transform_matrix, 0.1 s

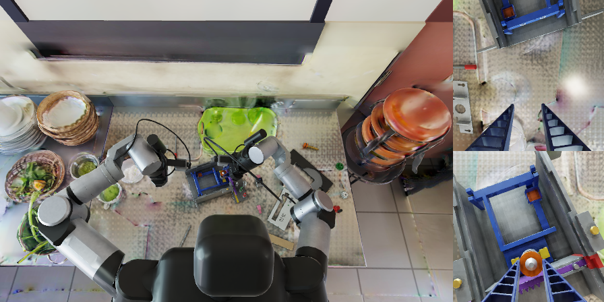R 435 -12 73, -4 58 -81, 100 2 -3, 29. L 384 226 169, 8 -11 -99, -100 -7 -7, 35. Camera 44 -2 1171, 41 -2 -91, 0 -100 2
right matrix: -0.001 0.999 -0.036 0.435 0.813 0.022 0.582 -0.012 0.582 -0.028 -0.812 0.073; gripper: 0.029
left matrix: 0.061 -0.995 0.075 0.384 -0.992 -0.069 -0.110 0.226 0.115 -0.068 -0.991 0.169; gripper: 0.035

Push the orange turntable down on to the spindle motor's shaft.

right matrix: 0.000 0.999 -0.035 0.434 0.813 0.021 0.581 -0.011 0.582 -0.028 -0.813 0.069; gripper: 0.000
left matrix: 0.062 -0.995 0.076 0.384 -0.992 -0.070 -0.109 0.226 0.114 -0.069 -0.991 0.169; gripper: 0.034
